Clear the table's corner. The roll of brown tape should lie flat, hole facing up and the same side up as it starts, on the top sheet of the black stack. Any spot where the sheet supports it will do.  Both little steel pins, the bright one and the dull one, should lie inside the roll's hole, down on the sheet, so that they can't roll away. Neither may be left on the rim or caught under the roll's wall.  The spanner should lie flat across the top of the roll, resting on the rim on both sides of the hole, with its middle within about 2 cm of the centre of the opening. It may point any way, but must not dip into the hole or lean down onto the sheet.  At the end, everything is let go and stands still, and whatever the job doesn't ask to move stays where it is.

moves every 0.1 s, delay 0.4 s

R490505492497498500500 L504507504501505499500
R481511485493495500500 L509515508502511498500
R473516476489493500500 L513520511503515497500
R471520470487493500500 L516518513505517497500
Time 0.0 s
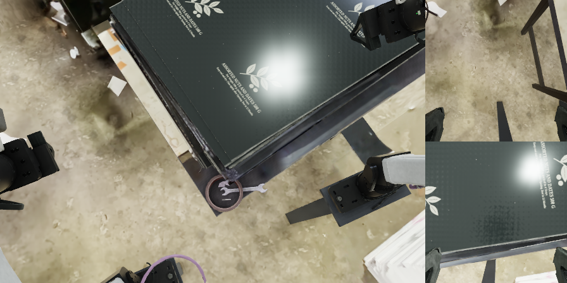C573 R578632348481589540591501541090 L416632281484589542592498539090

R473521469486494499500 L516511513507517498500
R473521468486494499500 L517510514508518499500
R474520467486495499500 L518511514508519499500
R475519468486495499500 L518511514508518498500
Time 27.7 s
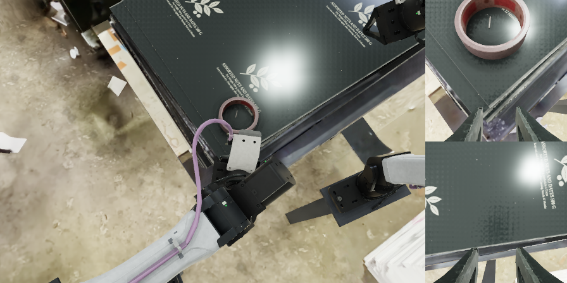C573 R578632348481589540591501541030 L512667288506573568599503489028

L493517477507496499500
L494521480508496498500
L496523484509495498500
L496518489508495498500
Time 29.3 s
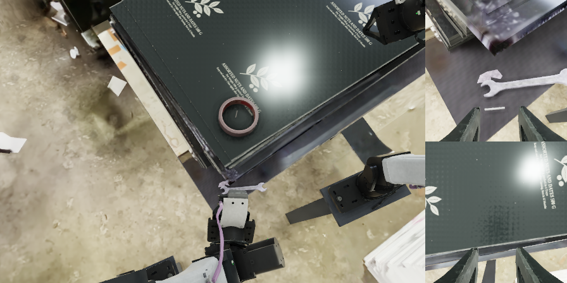C573 R578632348481589540591501541030 L509694272501562579600502497030

L492507504503497502500
L492508503502497503500
L492506503502497503500
L492503503502497503500
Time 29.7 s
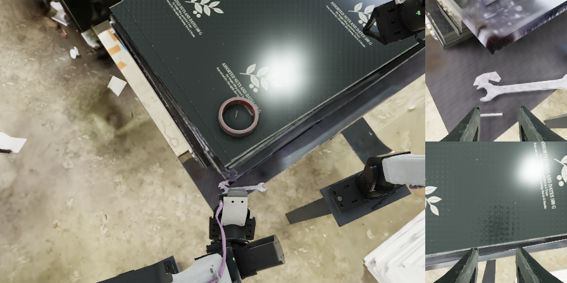C573 R578632348481589540591501541030 L509697273501560580600500499030

L492501502502497503500
L491502502501498504500
L491502501501498504500
L491502501501498504500
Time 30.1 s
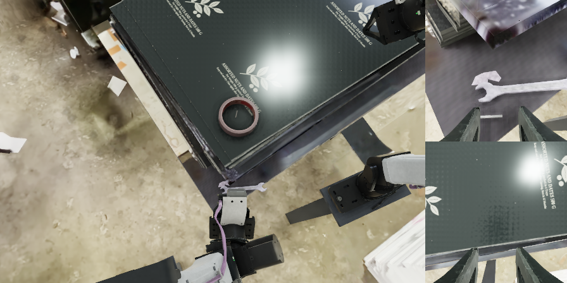C573 R578632348481589540591501541030 L510698274500559581600499500030

L491502501501498504500
L493502500500498503500
L495501500
L497501499
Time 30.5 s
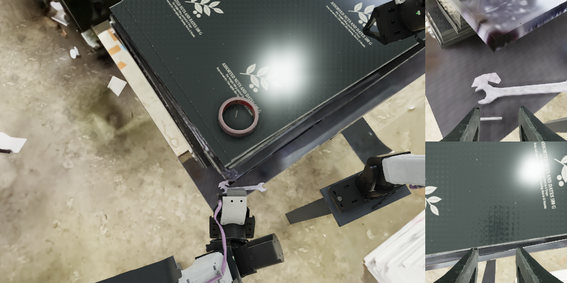C573 R578632348481589540591501541030 L509698274500558581600499501030

hold
hold
hold
hold
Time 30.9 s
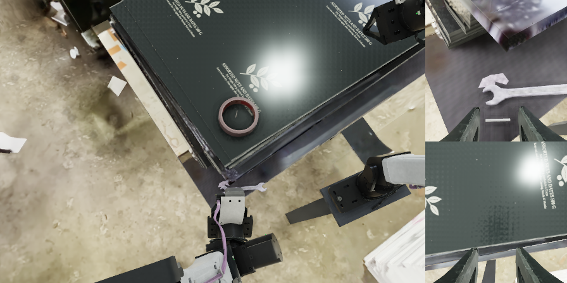C573 R578632348481589540591501541030 L508699274497558582600501502030

L502499500
L502499501
L502499501
L502499501
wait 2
L501503500500501500506
L501506500500501500506
L501509500
L501509500
L501509500
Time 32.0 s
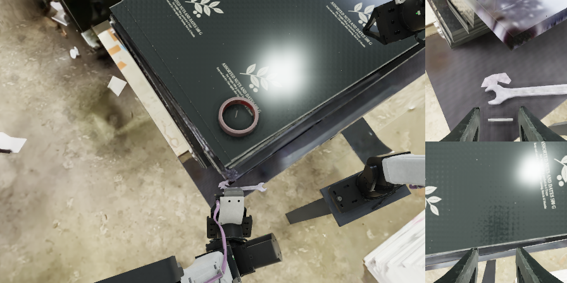C573 R578632348481589540591501541030 L507699274497558581600502503033

L500509499
L499507499
L498505499
L498503499500501500495
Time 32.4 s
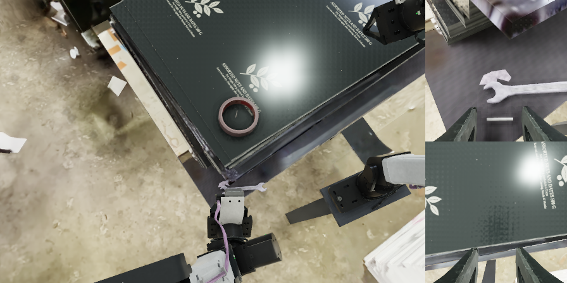C573 R578632348481589540591501541030 L508701275496558581600503503035

L498503498500501500495
L498503498500501500492
L497503498500500501492
L498503498500500501492
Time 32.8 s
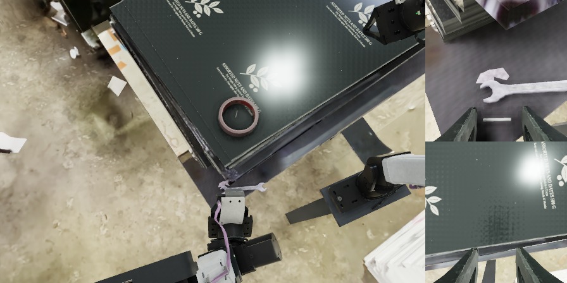C573 R578632348481589540591501541030 L508702275497558582600502503035

L498503498499500501492
L498502498499501501492
L498502498499501501492
L498502498499501501495
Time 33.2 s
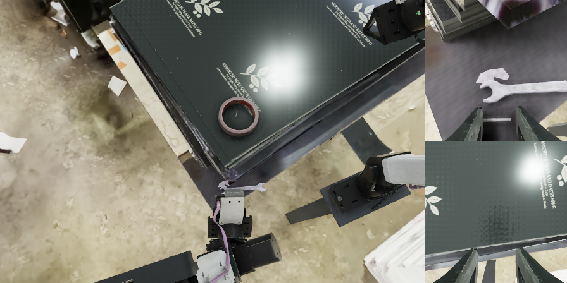C573 R578632348481589540591501541030 L508702275497557582600501503025

L499502498498501501495
L499496498498500501506
L500491498
L500485496
